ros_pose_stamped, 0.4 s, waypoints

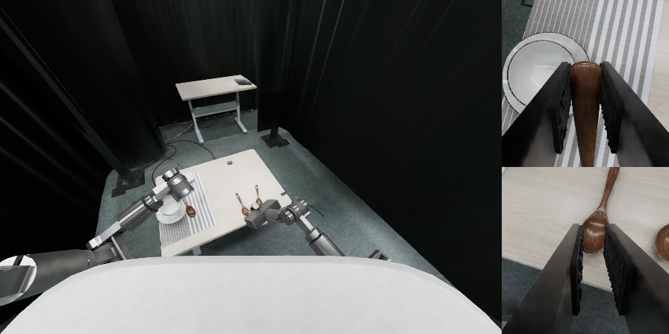R 495 1 103, 50 44 -75, 66 -75 0, 13. L 555 385 209, 40 33 -85, 63 -77 -1, 17. Base. Camera 61 1 903, 69 0 -72, 0 -100 0
right_pose: {position: {x: 0.4947, y: 0.0014, z: 0.1030}, orientation: {x: -0.874, y: -0.330, z: -0.333, w: 0.125}}
right_gripper: {position: 0.0130}
left_pose: {position: {x: 0.5554, y: 0.3849, z: 0.2090}, orientation: {x: -0.907, y: -0.323, z: -0.254, w: 0.094}}
left_gripper: {position: 0.0169}
base: {forward: 0.0000, left: 0.0000, turn_left: 0.000}

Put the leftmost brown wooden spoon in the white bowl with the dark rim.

right_pose: {position: {x: 0.4946, y: 0.0017, z: 0.1030}, orientation: {x: -0.874, y: -0.330, z: -0.333, w: 0.126}}
right_gripper: {position: 0.0123}
left_pose: {position: {x: 0.6190, y: 0.5128, z: 0.1871}, orientation: {x: -0.906, y: -0.323, z: -0.259, w: 0.092}}
left_gripper: {position: 0.0110}
base: {forward: 0.0000, left: 0.0000, turn_left: -0.001}
